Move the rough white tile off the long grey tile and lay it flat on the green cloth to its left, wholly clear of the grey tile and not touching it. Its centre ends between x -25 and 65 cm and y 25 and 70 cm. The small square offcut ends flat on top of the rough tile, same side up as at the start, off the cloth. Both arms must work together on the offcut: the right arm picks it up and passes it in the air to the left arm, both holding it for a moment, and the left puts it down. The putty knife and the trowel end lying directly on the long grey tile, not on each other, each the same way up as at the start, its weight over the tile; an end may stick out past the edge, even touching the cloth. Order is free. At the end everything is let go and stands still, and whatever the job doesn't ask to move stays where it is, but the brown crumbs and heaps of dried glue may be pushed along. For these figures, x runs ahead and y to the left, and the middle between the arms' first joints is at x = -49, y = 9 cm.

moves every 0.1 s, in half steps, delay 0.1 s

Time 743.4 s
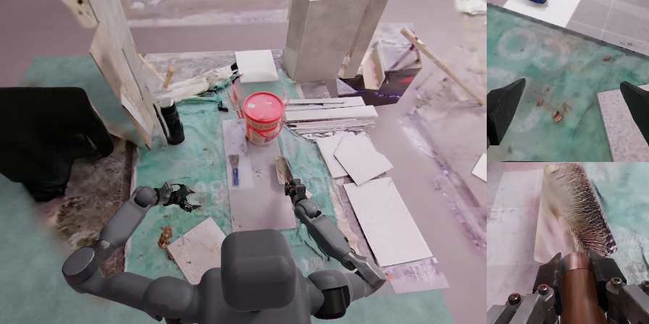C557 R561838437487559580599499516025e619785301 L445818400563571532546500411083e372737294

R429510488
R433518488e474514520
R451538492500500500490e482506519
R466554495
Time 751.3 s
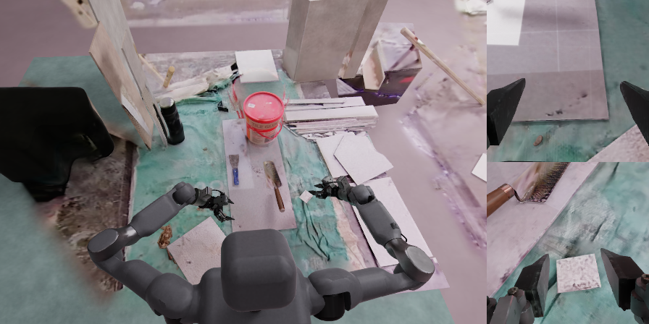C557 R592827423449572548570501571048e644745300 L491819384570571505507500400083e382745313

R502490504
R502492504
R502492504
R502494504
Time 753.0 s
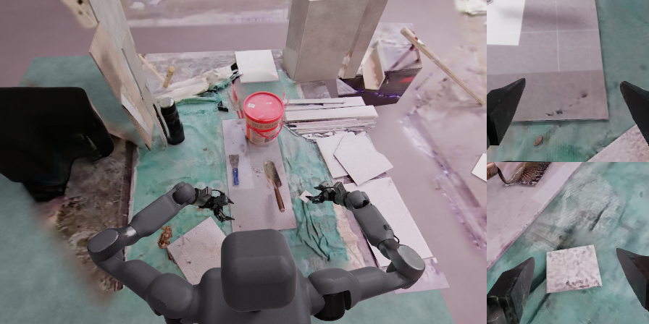C557 R592842424449570550570500572076e641752303 L491819384570571505507500400083e382745313

R501548494498500500508
R501542494498500500505
R498534496
R501530494
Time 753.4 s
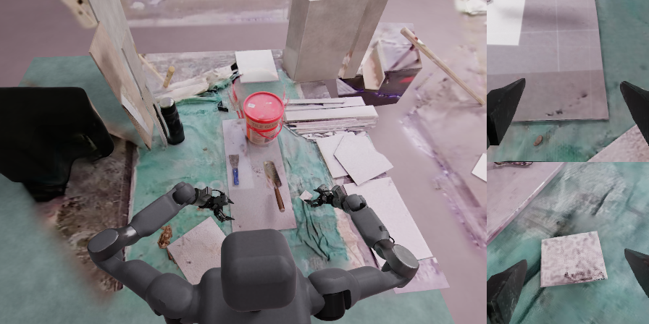C557 R592849424449570550569500572086e639756304 L491819384570571505507500400083e382745313

R501526494
R501524494
R499524494
R499520494
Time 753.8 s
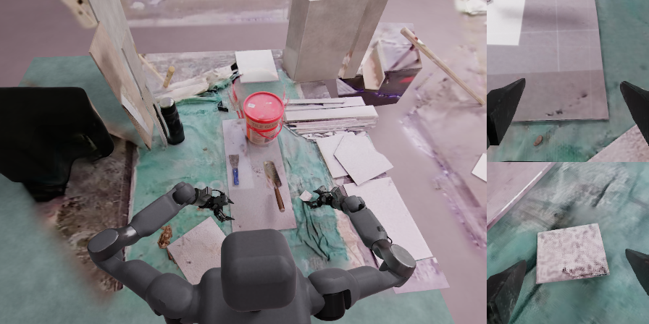C557 R592854424449570550570500572087e637758305 L491819384570571505507500400083e382745313

R499518494
R499518494
R499514494498500500460
R499510494498500500460
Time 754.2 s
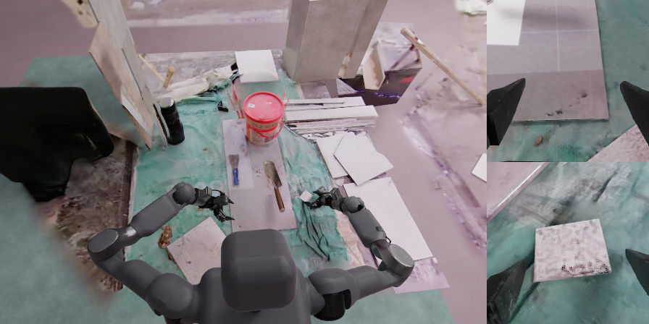C557 R592855424449570550570500572087e637759306 L491819384570571505507500400083e382745313

R501508494498500500470
R499510492498500500484
R499510492498500500484
R499510494498500500484
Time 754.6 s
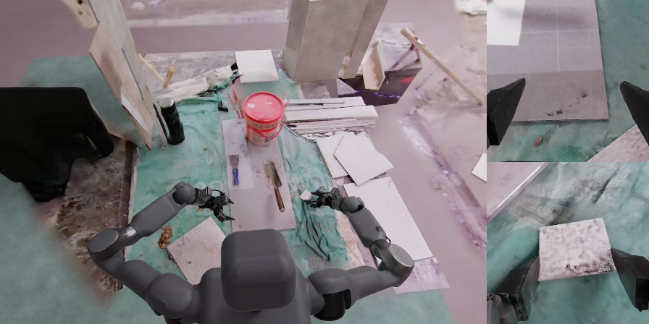C557 R592855424449570550570500572064e637759306 L491819384570571505507500400083e382745313

R499508494
R499508494
R499508494
R499508494
R499508494
R499508494
R499508494
R499508494
R501508494
R499508494
R499508494
R499508494
R499508494
R499494494
R499480494
R500454496
R504430504
R503400510
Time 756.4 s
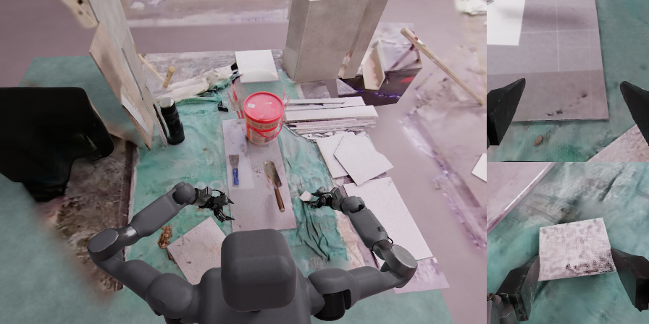C557 R591852421449571548570502572064e639756304 L491819384570571505507500400083e382745313

R501382512
R499372514
R499372512
R499416512
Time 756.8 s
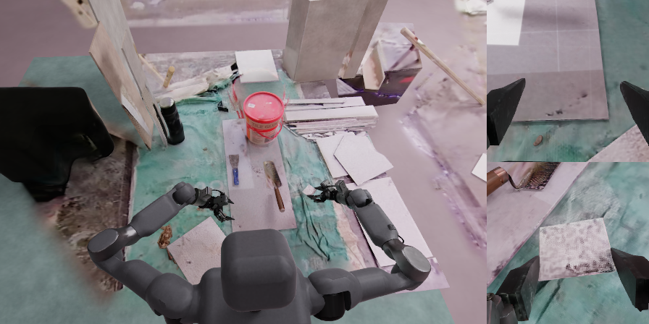C557 R592835421449572548570502571064e643748301 L491819384570571505507500400083e382745313

R499460512
R497488506
R499488506
R499488506
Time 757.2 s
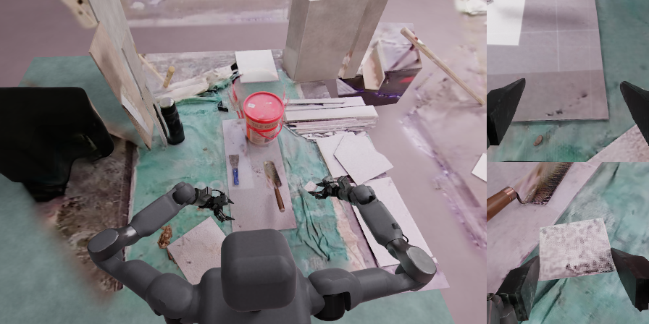C557 R592826422449571549570501572064e644744300 L491819384570571505507500400083e382745313

R499490506
R499490506
R502492504
R502494504
R500496502
hold
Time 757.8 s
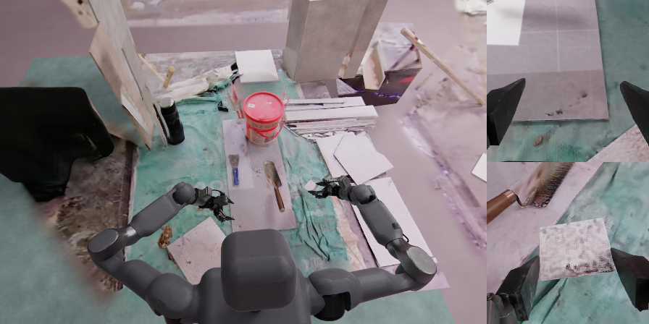C557 R592825423449571549570501572064e644744300 L491819384570571505507500400083e382745313

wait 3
R472506496500494502490e495506508
R395516481498478504490e486522527
R295522454495456508490e471540556
R216514423495436510490e457548583
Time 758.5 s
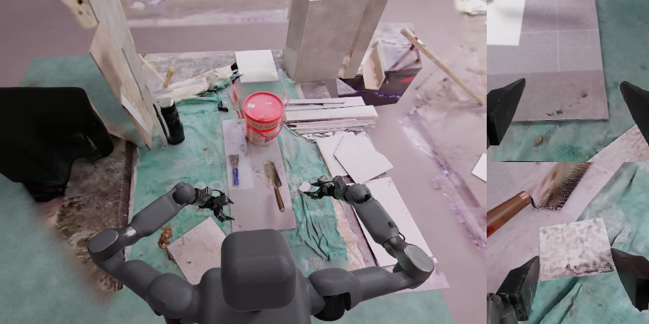C557 R579827420444570543562502578064e642746304 L491819384570571505507500400083e382745313

R190498397499426508490e443542599
R309490431502454504490e462522565
R331484417502452500490e460510567
R327488393505442494490e449502582
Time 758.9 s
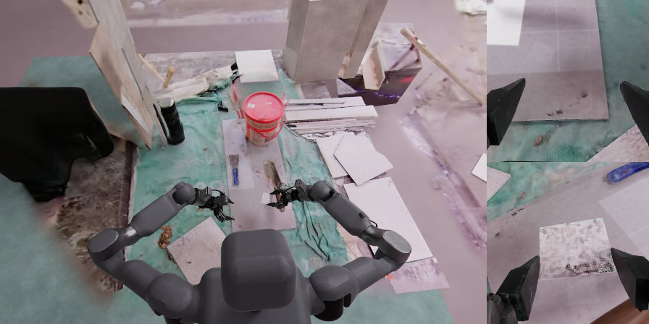C557 R531827404429569516526504596064e634753319 L491819384570571505507500400083e382745313

R314478376506438497490e442500585
R395486419506460497490e461494555
R461494468502484498490e484496523
R493502493
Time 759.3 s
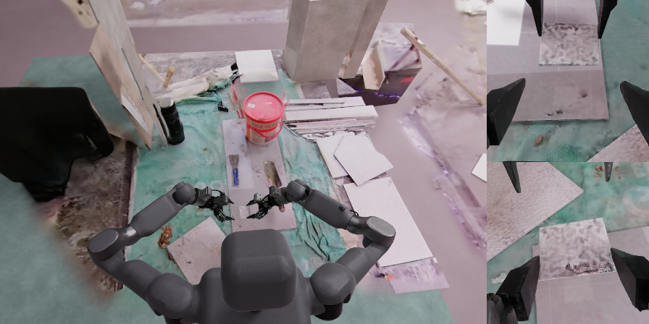C557 R505824387429570496494500600064e626753331 L491819384570571505507500400083e382745313

hold
R498502498
R498502498
R498502498
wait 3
L514508501
L526514502
L528518498
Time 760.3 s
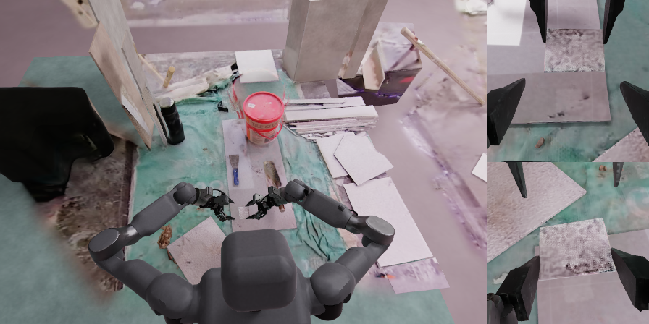C557 R504824386429570495493500600064e625753332 L493819385570571505507500400083e382746314

L516516497
L512512497
L512512499
L514510499
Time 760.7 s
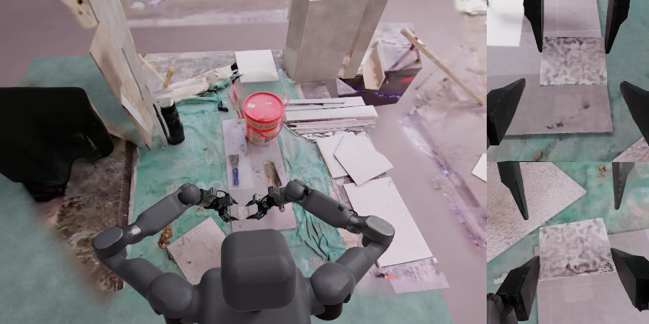C557 R504824386429570495493500600064e625753332 L497822385570571505507500400083e384748316

L512510499
L510510499
L510512499
L508508499
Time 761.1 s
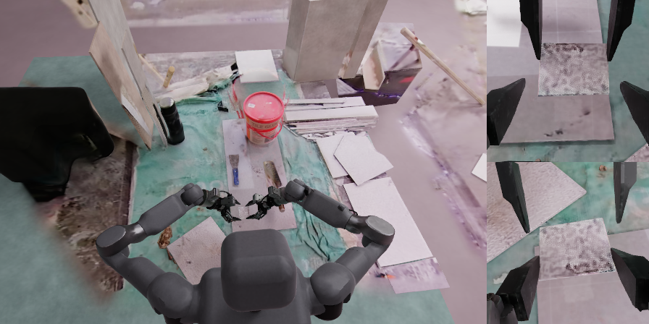C557 R504824386429570495493500600064e625753332 L499823385570571505507500400083e386749317

L502506498500500500462
L500504498500500500462
L500502498500500500471
L498502498500500500483
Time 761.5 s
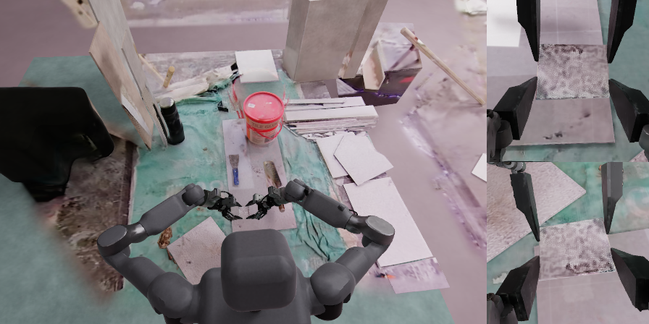C557 R504824386429570495493500600064e625753332 L500824385570571505507500400063e386749318

L500502498500500500483
L500502498500500500483
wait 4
R500500500500500500521
R500500500500500500521
R500500500500500500517
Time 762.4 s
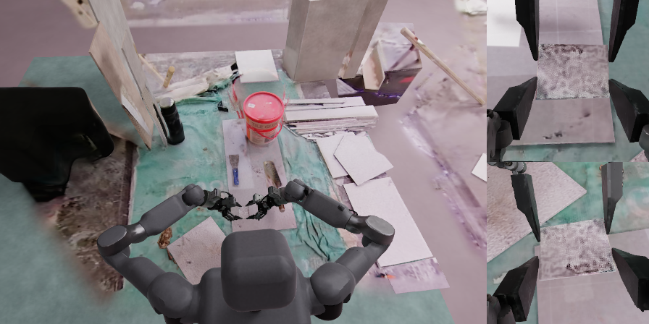C557 R504824386429570495493501600072e625753332 L500824385570571505507500400063e386750318

R500500500500500500506
hold
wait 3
R506496501 L472500496
R512492499 L443502489
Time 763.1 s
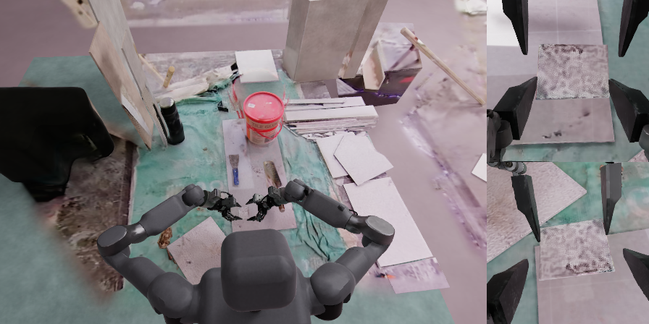C557 R504824386429570495493501600084e625753332 L500825385570571505507500400063e386750318

R516488499 L433512480
R518488500 L443520467
R518488500 L452528452
R518488500 L456532446
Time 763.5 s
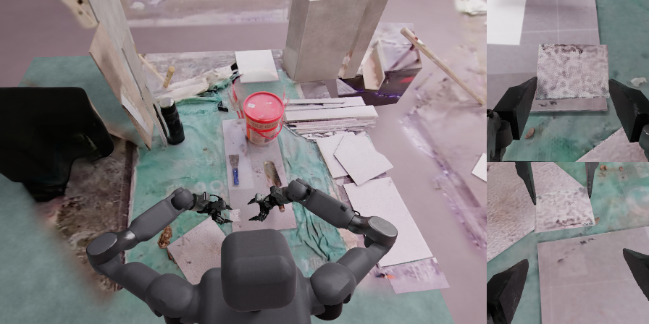C557 R506822385429570494493501600084e627751330 L487826380570571506507501400063e380747309

R516488499 L461532444
R516488501 L460532446
R518488502 L458532446
R518488500 L458532446e484498448
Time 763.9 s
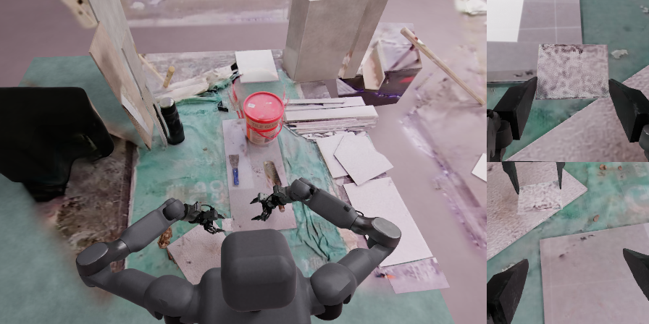C557 R509820385429570494493501600084e629750329 L478832370570571506507501400063e375745299

R518488500 L458532446e486498451
R516488499 L460528448
R518488500 L458528450
R518488500 L458532446
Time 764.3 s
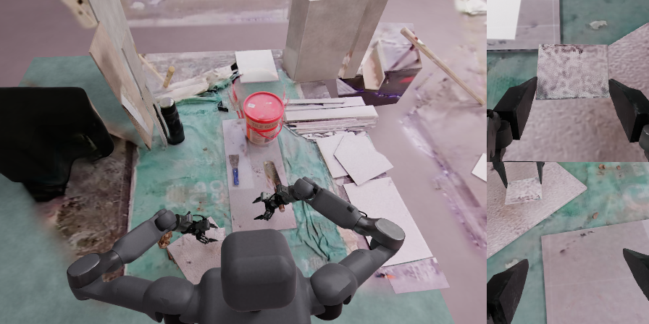C557 R512818385429570494493501600084e630748327 L470838361570571505507501400063e372744290

R518488500 L458534446
R516488499 L460534446
R516488499 L469546459
R516488499 L477560470
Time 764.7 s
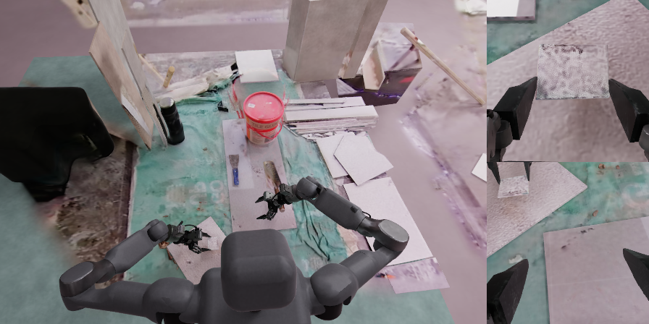C557 R515816384429570494493501600084e632746325 L462843352571571506507501400063e370740282

R518486500 L487548485
R518486500 L493530493
R512492501 L498512500500500500518
R504498502 L498506498500500500518
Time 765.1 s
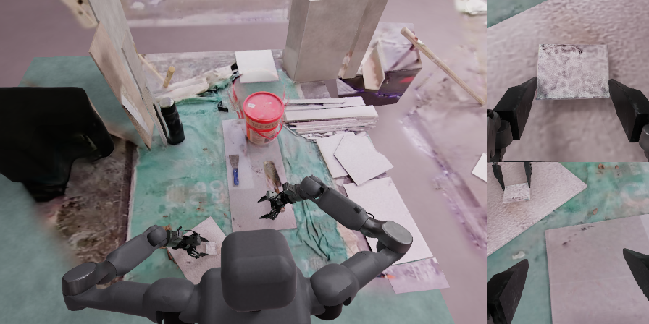C557 R518813384429570494493501600084e634745324 L459852348571571505507500400064e371742283

L498504498500500500515
L498504498498500500506
L496504498
L498504498
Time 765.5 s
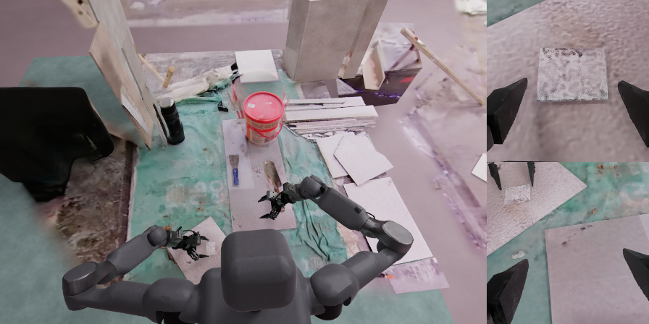C557 R519813384429570494493501600084e634744323 L459852348571570505507500400080e371742283

hold
R522472498 L484458499
R542446498 L470412497
R552430504 L463388507
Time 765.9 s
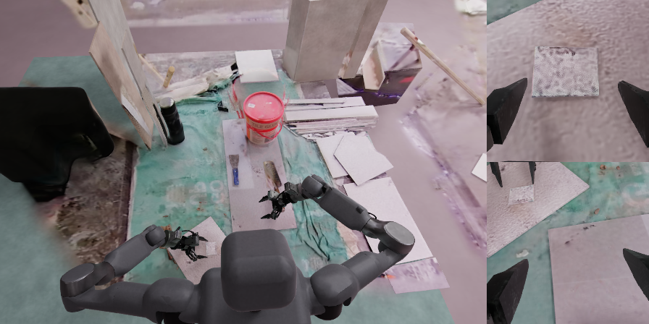C557 R521810383429570493492501600084e635743322 L457848346571571504507498400080e370740280

R550430502 L469386505
R530458503 L484432505
R512486503 L497474506
L504496500
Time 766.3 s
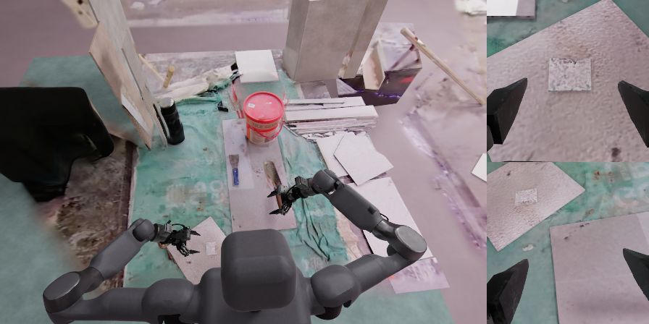C557 R529799384429570495493500600084e639738317 L451831347571571505507500400080e368731272

hold
hold
hold
hold
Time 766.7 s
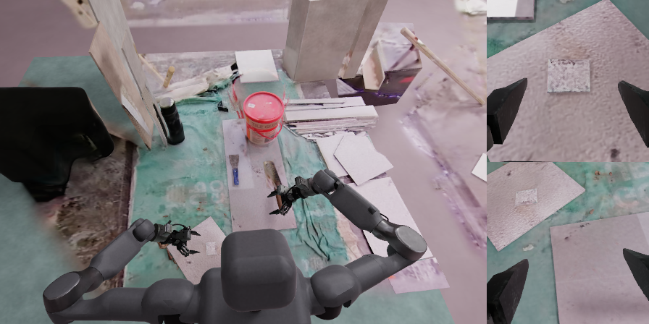C557 R529799384429570495493500600084e639738317 L451831347571571505507500400080e368731272

hold
hold
hold
hold
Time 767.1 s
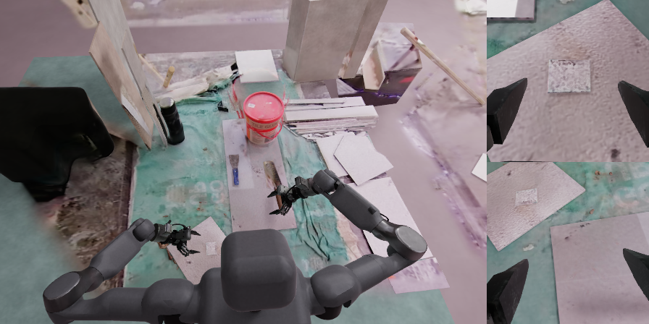C557 R529799384429570495493500600084e639738317 L451831347571571505507500400080e368731272

hold
hold
hold
hold
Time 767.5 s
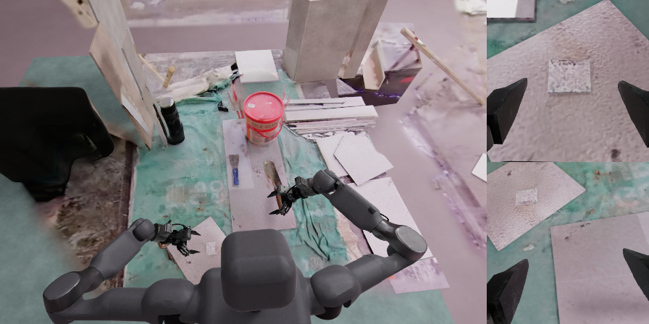C557 R529799384429570495493500600084e639738317 L451831347571571505507500400080e368731272

done
